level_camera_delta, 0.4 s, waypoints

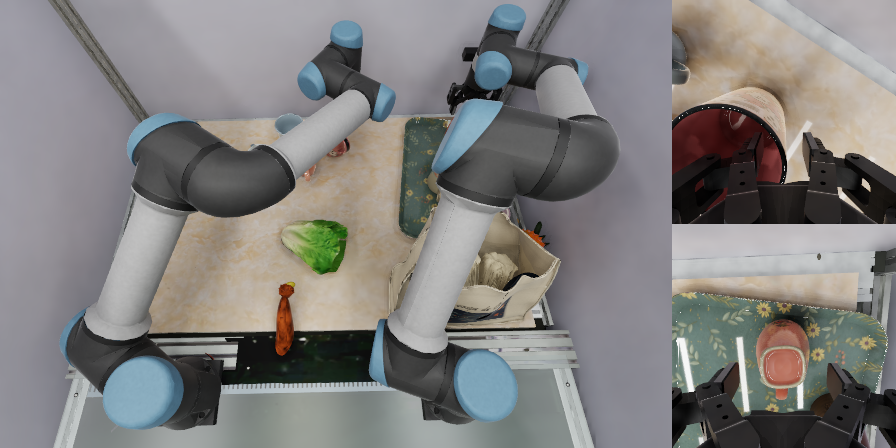R 387 791 764, 0 100 0, 100 0 -3, 74. L 20 813 746, 0 100 0, 85 0 52, 35. Camera 909, -1 90 44, 100 1 0

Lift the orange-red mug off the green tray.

R500543499499504500499 L499500500500500500501
